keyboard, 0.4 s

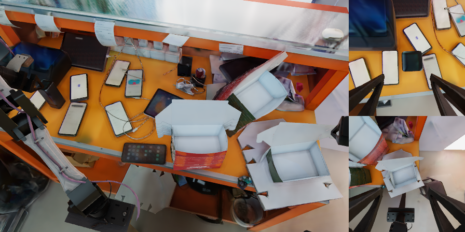R 457 494 270, 9 88 47, 98 1 -21, 90. L -560 645 586, 18 87 45, 95 -3 -31, 90. Camera 812, 0 83 56, 100 0 0

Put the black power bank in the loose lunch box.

L> d6 f4 w3 q1 j1
